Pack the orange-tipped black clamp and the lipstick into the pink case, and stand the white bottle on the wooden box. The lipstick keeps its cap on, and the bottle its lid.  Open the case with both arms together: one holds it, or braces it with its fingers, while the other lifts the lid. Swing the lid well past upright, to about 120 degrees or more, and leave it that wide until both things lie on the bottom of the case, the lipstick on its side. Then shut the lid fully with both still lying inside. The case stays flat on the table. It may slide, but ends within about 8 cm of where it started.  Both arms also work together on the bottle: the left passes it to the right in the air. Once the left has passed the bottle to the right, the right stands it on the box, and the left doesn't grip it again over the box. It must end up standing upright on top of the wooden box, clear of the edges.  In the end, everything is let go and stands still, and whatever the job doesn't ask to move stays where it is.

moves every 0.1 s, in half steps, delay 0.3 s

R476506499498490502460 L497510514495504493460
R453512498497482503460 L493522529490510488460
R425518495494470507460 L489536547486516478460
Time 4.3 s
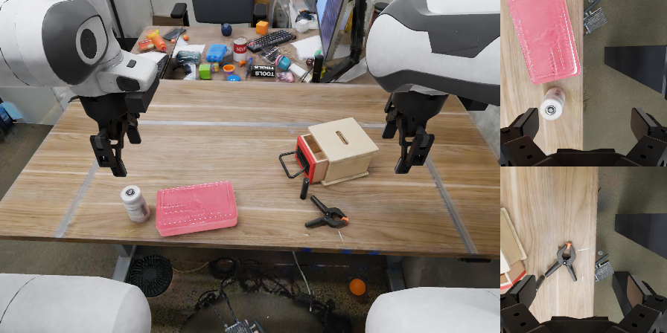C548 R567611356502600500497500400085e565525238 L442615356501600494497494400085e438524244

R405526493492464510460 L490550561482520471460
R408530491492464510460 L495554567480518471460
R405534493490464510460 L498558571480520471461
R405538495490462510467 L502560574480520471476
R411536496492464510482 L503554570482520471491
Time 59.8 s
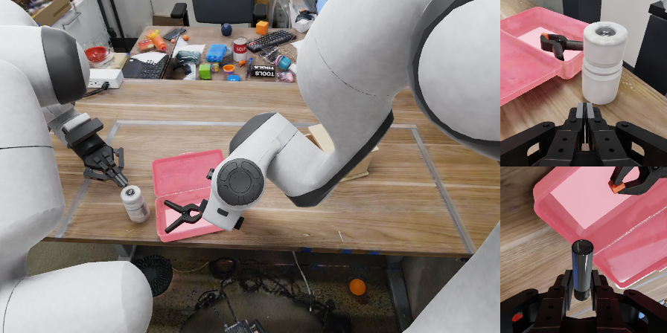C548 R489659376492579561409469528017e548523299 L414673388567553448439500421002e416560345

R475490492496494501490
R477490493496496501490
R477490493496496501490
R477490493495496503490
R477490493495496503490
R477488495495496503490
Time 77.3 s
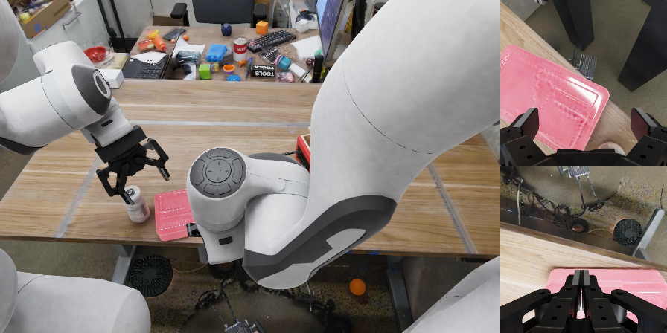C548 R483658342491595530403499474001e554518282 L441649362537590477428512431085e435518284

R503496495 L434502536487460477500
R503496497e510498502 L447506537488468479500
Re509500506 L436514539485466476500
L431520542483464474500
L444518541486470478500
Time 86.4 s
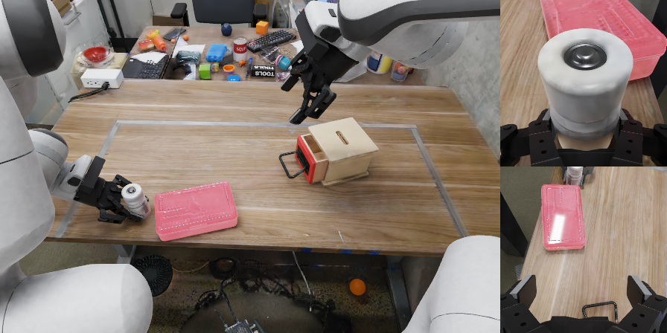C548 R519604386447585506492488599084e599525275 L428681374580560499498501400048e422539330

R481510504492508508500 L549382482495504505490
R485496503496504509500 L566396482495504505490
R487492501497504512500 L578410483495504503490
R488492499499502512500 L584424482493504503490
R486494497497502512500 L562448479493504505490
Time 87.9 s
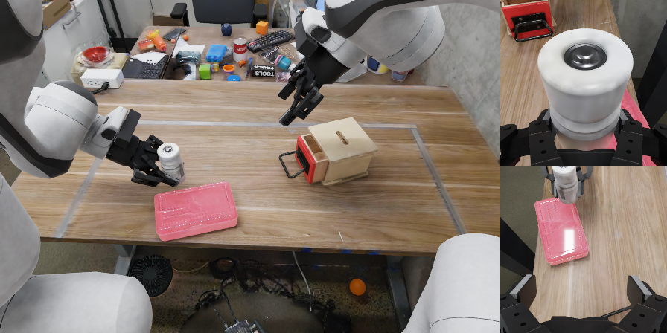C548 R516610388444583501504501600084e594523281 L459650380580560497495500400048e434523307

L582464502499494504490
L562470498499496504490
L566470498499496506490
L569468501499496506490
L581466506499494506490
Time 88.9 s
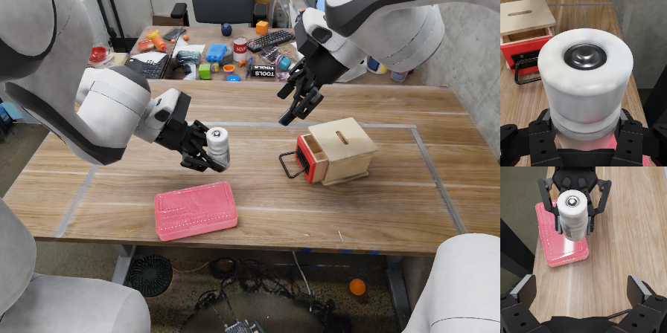C548 R515610388443582501502500600084e594523282 L486643384580560496495500400048e441521302

L555472510499496504490
L547476511499496504490
L541478511501494504490
L537480510501494504490
L533482509501496504490
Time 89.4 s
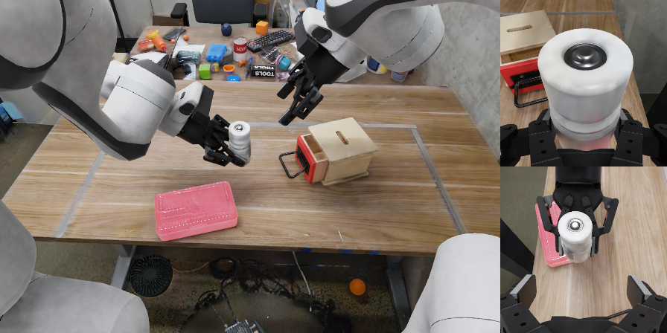C548 R515610388443582501502500600084e594523282 L498640386580560496495500400048e443521301

L527484508499496504490
L523484509499496504490
L521486509499496504490
L521488509499496504490
L523488509499496504490
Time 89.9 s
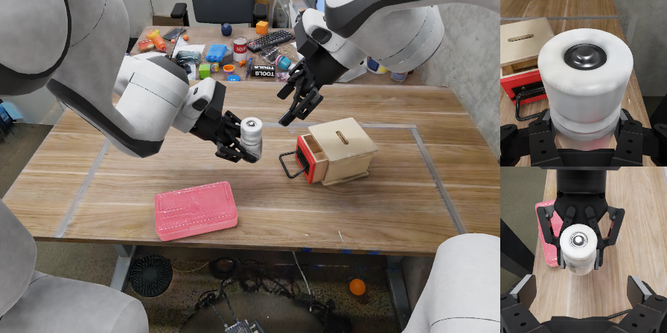C548 R515610388443582501502500600084e594523282 L504638387580560496495500400048e445521301

L517490508499496504490
L513492507499494504490
L507494506499494504490
L505496505499496504490
L503496505499496504490
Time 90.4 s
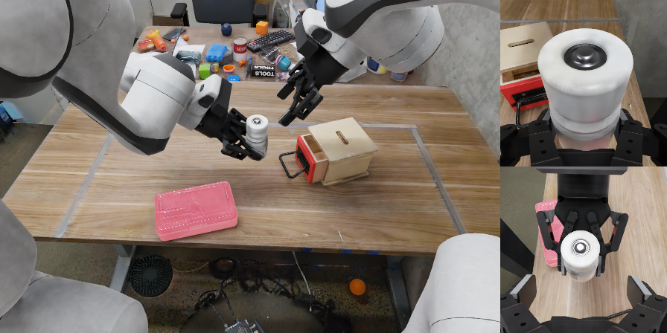C548 R515610388443582501502500600084e594523282 L507637387580560496495500400048e445521301

L503496505
L503496505
L503496505
L503496505
L503496503
L503494503
L500494500
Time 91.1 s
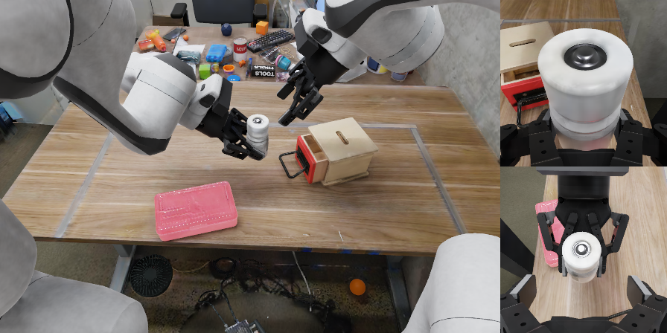C548 R515610388443582501502500600084e594523282 L507637388579561497496500400048e445521301

L498494500
L498496500
L498496500
R493512503502502500500 L496496499
R487522505 L497494497
R476540505 L497494497
R469554503 L497494497
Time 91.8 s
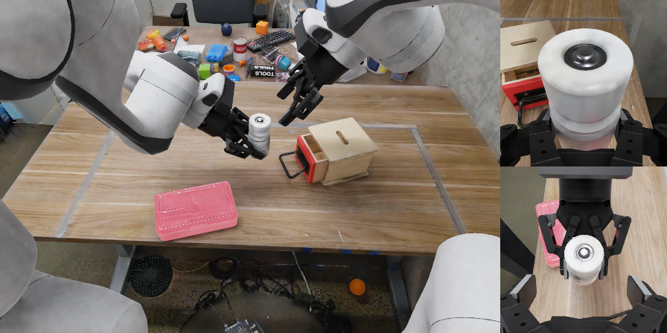C548 R515610388442582501503500600084e594523282 L508637388579561497497499400048e446521301

R466562505 L497494497
R467564509 L497494497
R473560512502500492500 L497494497
R478554516502500490500 L497494497
R482546516502500490500 L497496497
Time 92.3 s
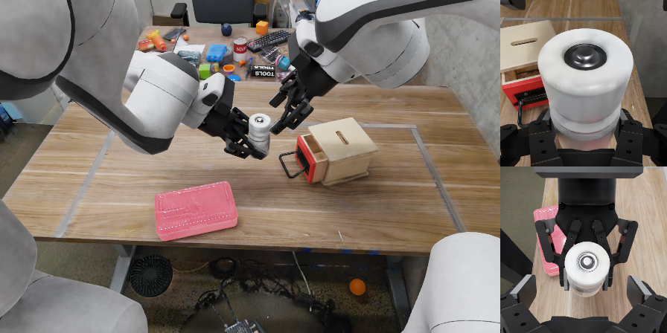C548 R510616387439579502503500600084e593523285 L508637388579561497497499400048e446521301

R486540515502500490500 L497496497
R491534514504498491500 L497500495
R493530515504498491500 L497500495
R495526513504500493500 L497502495
R497522514502500492500 L497502495
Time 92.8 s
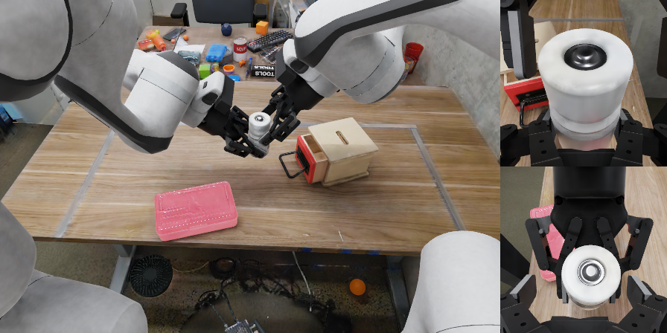C548 R505623387439579502504500600084e588522289 L508636388579561498497500400048e446521300

R499520512502500492500 L497502495
R499516512502498492500 L497502495
R501514515504498491460 L497502495
R501512515504498491460 L497502495
R501510515504500491460 L497502493
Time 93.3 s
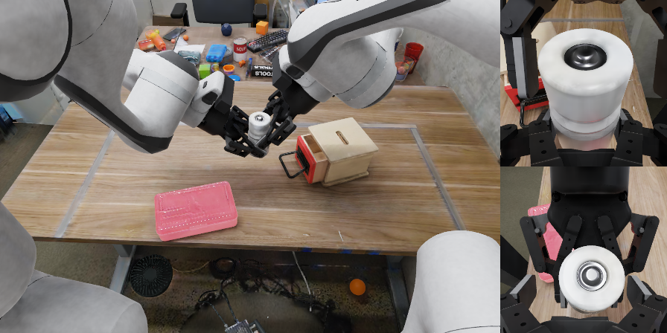C548 R504625387439579502504500600084e586522291 L508636388579561498497500400048e445521300

R501510513502500492468 L497502493
R499512506500498492483
R497510503500496492489
R497510503500496492489
R497510503500496492489
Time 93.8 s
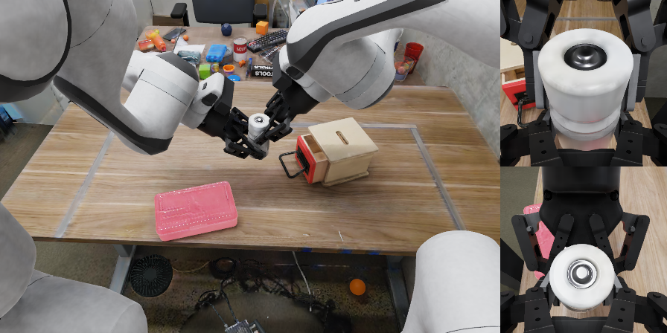C548 R505626388440580504505499600046e586522291 L507637388579561498497499400048e445521300

R497510503500496492490
R497510503500496492490
R499510504500498492490
R499512504499498494490
R502510502499498494490 L502498498502500500537
R504510501 L504498499502502500537
R506510501 L505496497502502500537
R505504503 L503500497500502500524
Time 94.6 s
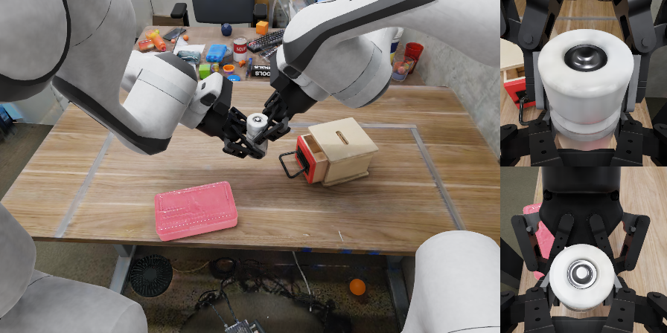C548 R504626388441580503504499600046e584521292 L507637388579562498498499400048e445520300

R503498503 L501506496500500502512
R501494504 L501512496
R501490504 L499514494
R501490504 L499516494
R501490504 L499516494
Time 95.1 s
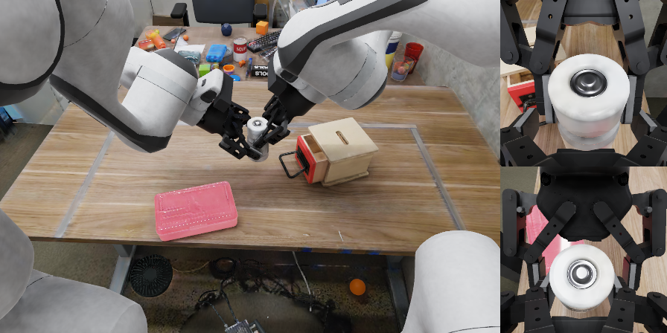C548 R504628388443582503503499600046e581521292 L507634388579561499498501400085e445520299

R501490504 L499516496
R501490504 L499516496
R501490504 L499516496
R510486502 L478516497
R519482498495500503490 L457516499496502501500
R540484495 L427516498
R557486494 L406512499
R561488493 L404510497
R574486498502504500490 L403506495
R582484502502510500490 L406506491
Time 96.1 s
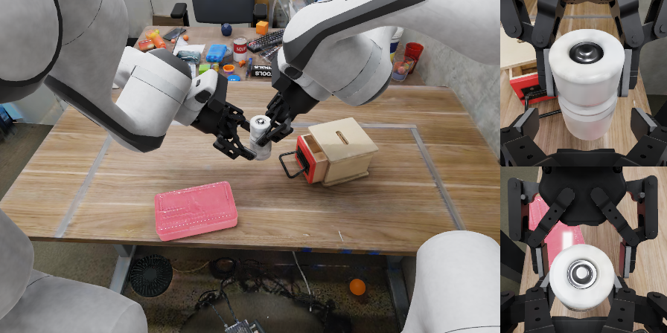C548 R508627389443582501504501600046e582521291 L500636389578563499499500400085e444520299

R589484504502514500490 L406504489
R590484510502518500490 L433504487501506496500
R586482517500520502490 L460504487501506496500
R581482524500522502490 L484504488500506498500
R579484532498522500490 L495506487500506498500
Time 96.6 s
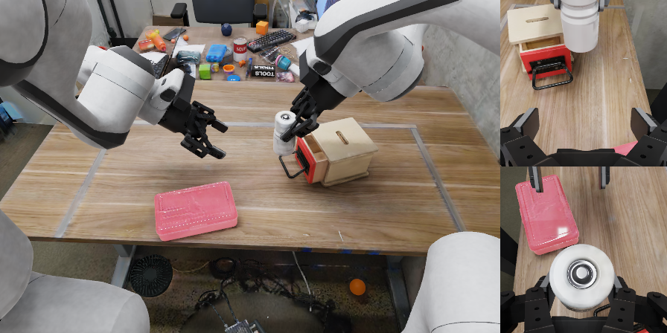C548 R524626393444583506511500599046e586521288 L483636390578562499500499400085e441520299

R581484543498522500490 L497506487500506498500
R581486549498522498490 L497506487500506498500
R580492553497524497490 L497506487500506498500
R579498557497524497490 L497506487500506498500
R575504560495524497490e491502531 L496506489500506498500
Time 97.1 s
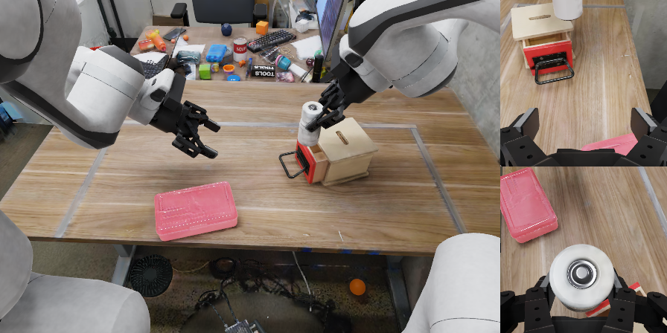C548 R539624400444581515524499597046e589522286 L482636390578562500500499400085e440520299

R567512564495524497490e483502541 L495504493
R563516567495526497490 L495502497
R557518564497524497490
R542516548497520495490
R530524538498520498490
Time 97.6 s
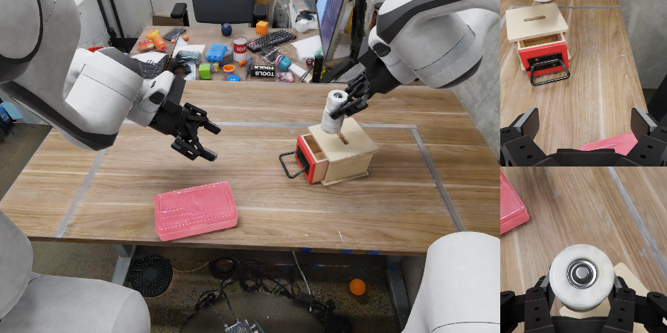C548 R554624411445581522537500593046e590523290 L481636389579561498498500400085e440520299

R520532529498518498490
R515538524498518500490
R510538519498516502490
R507532516498514502490
R503530515497512503490
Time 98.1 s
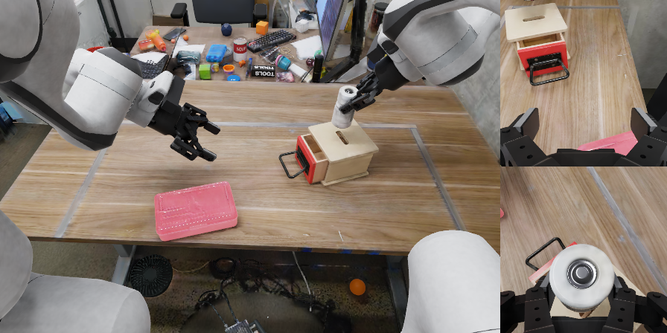C548 R561628418449582526544499590046e590524296 L481636388579561498497500400085e440520299

R501528515499510504490
R501528515499510506490
R501530515499510506490
R499528512499510506490
R497524512499508506490
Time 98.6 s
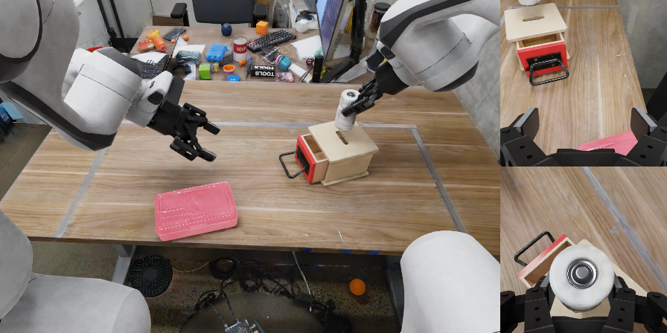C548 R564631420452583529549498587046e591525298 L481636388579561498497500400085e440520299

R494520509499506504490e541520511
R492518506499504504490
R492516506
R493516505
R493516505
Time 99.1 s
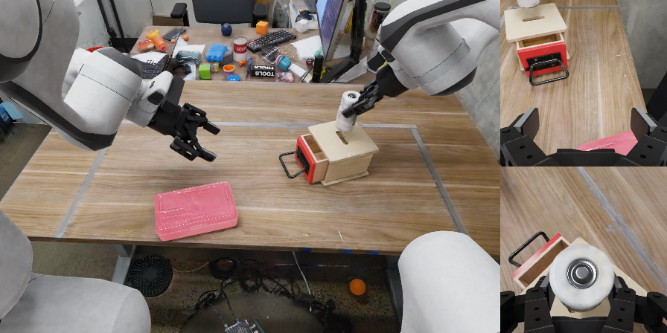C548 R565633421451582530551499586046e592526299 L481636388579561498497500400085e440520299

R493514505
R493514505
R493514505
R493514505
R493514505
R491514504
R491512502
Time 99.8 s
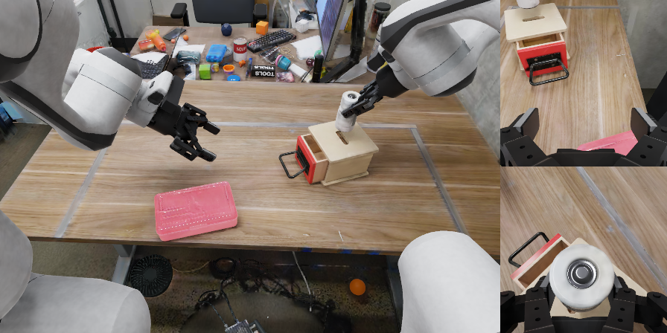C548 R565633421451582530551499586046e594527300 L481636388579561498497500400085e440520299

R494508499
R498506498
R500504498
R501502496
hold
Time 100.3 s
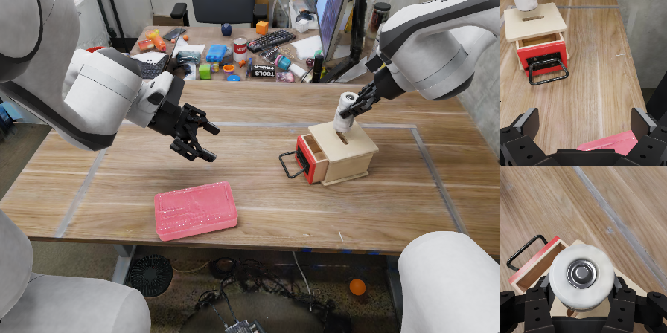C548 R564635422450581531552500585046e597528300 L481636388579561498497500400085e440520299

hold
hold
hold
hold
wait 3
R501502496
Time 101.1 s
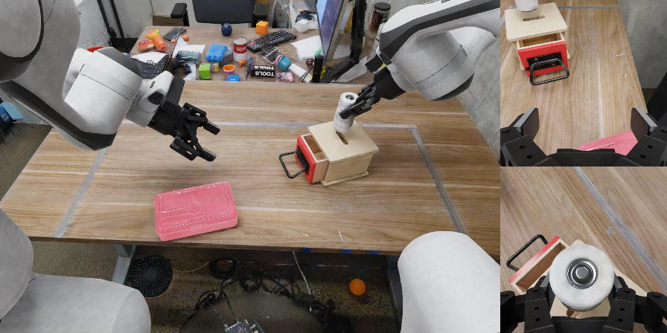C548 R564635422450581530552500585046e597529300 L481636389579561498497500400085e440520299

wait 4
R511500488
R519500478497500497490
R518514484498500498490
R514528493500502498490
R507538497
R502542502
R499540504
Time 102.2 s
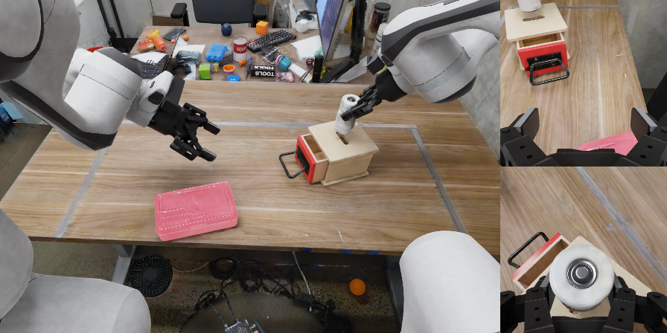C548 R565636420451581531553500585046e598529300 L481636389579561498497500400085e440520299

R496536507
R496530507
R498526508
R498522508
R498518508
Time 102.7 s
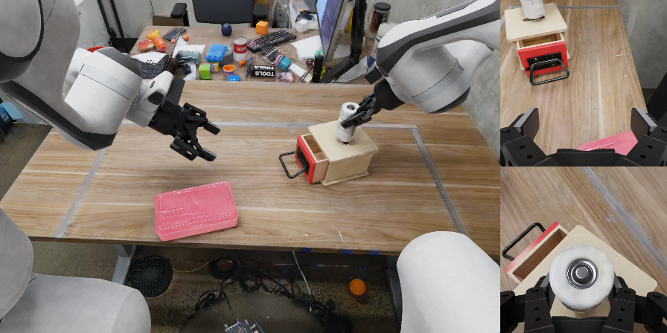C548 R566642419453582531554499584046e598530301 L481636389579561498497500400085e440520299

R498516508502498502539
R499514506502498502539
R499514506502498502539
R499514504500498502528
R499514504500498502514
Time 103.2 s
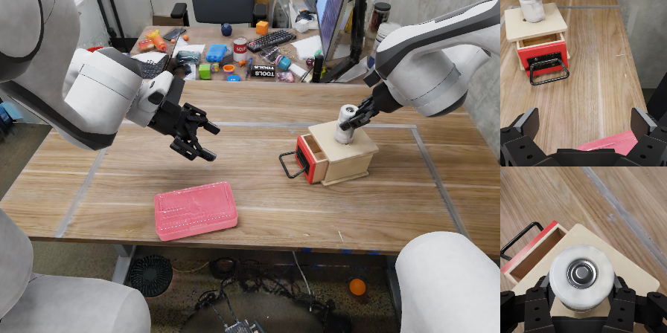C548 R565643420452582531554499584057e600531302 L481636389579561498497500400085e440520299

R499512504
R499512504
R501512504
R501512504
R501512504
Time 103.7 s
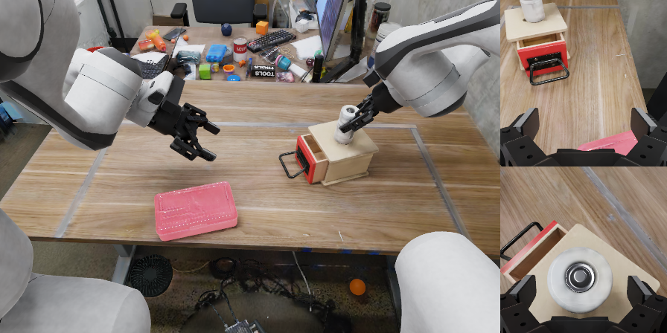C548 R565643420452582531554499584085e600531302 L481636389579561498497500400085e440520299

R499512504
R499512504
R499510506
R509488498502496502500
R518466492
R537436480
R552412469500494502500e486468427
R567392456498494500500e469458411
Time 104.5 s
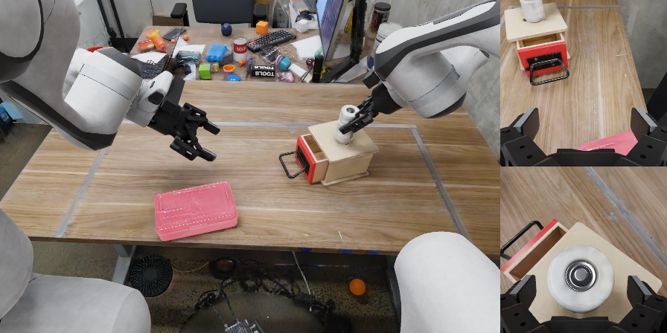C548 R566643420452582531554500584085e600530300 L481636389579561498497500400085e440520299

R575382447498494498500
R557418455497494495500
R534460467495494495500
R511494480495494495500
R495506487495494497500
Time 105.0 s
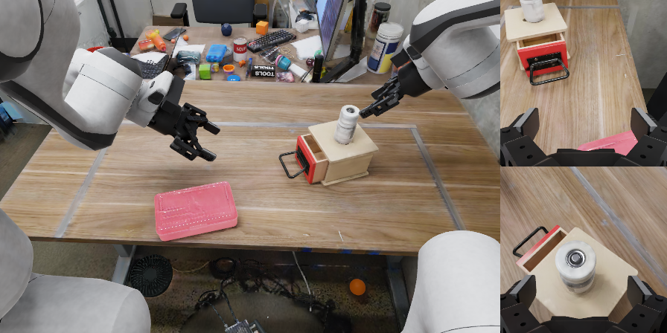C548 R576624415450580533555499584085e600527290 L481636389579561498497500400085e440520299

R494506488497494497500
R494506488497494497500
R496508489497494497500
R496508489497494497500
R496508489497494497500
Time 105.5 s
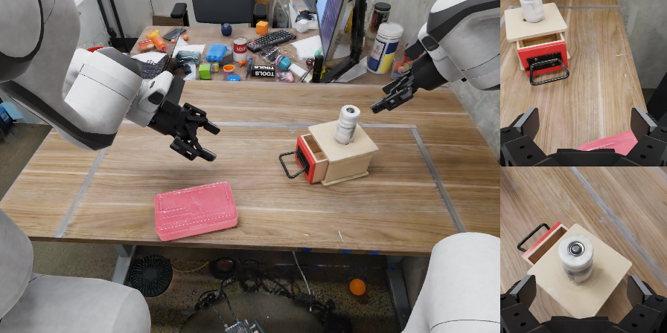C548 R578622414450580533555500584085e598525286 L481636389579561498497500400085e440520299

R496508489497494497500
R496508489497494497500
R498506491497496497500
R501504494
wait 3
R500496502
